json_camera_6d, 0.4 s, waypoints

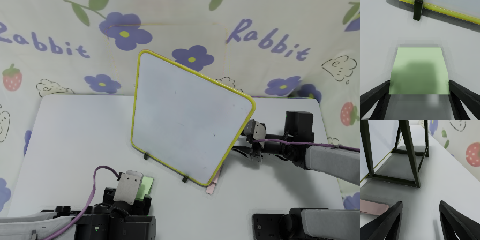R 168 61 672, -88 -8 48, 28 -89 36, 48. L -135 219 625, 11 -9 99, 98 19 -9, 75. Camera 710, -1 -38 -93
{"right": {"position": [0.168, 0.061, 0.672], "rotation": [-0.396, -0.444, -0.804, 0.276, -0.893, 0.356], "gripper": 0.048}, "left": {"position": [-0.135, 0.219, 0.625], "rotation": [0.177, -0.978, -0.111, 0.978, 0.187, -0.094], "gripper": 0.075}}

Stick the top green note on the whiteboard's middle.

{"right": {"position": [0.155, 0.062, 0.668], "rotation": [-0.340, -0.314, -0.886, 0.182, -0.947, 0.266], "gripper": 0.040}, "left": {"position": [-0.116, 0.179, 0.590], "rotation": [0.205, -0.935, -0.289, 0.954, 0.257, -0.155], "gripper": 0.073}}
